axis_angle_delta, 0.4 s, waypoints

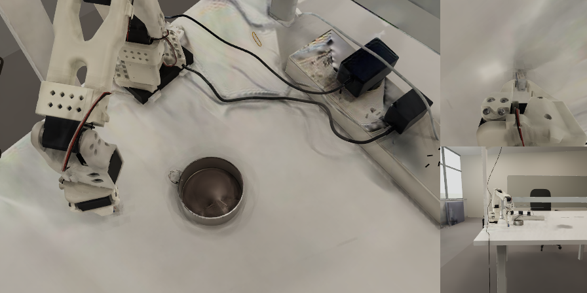R 114 -183 37, 0 1 -100, -83 56 1, 11. Camera 325 -225 530, -31 34 -89, 73 68 0

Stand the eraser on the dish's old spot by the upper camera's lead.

position: -0.1 -0.1 -0.9; rotation: -0.85 -0.51 0.14 0.6; gripper: 0.0
